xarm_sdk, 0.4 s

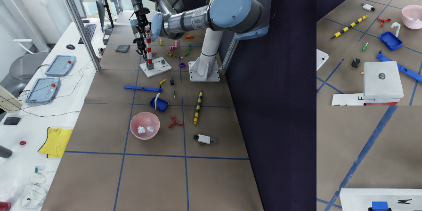R 547 -117 68, -26 43 -86, -86 -51 0, 22. L 499 -36 329, -31 54 -79, 87 50 0, 29. Camera 360 1117 1016, 3 -58 -82, -100 -4 -2
right.set_servo_cartesian([546.8, -117.2, 68.4, 180.0, 30.4, -59.1])
right.set_gripper_position(209)
left.set_servo_cartesian([498.9, -35.6, 328.7, 179.9, -38.2, 119.8])
left.set_gripper_position(277)

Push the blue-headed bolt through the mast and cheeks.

right.set_servo_cartesian([543.9, -112.5, 68.7, 180.0, 30.4, -59.1])
right.set_gripper_position(0)
left.set_gripper_position(0)
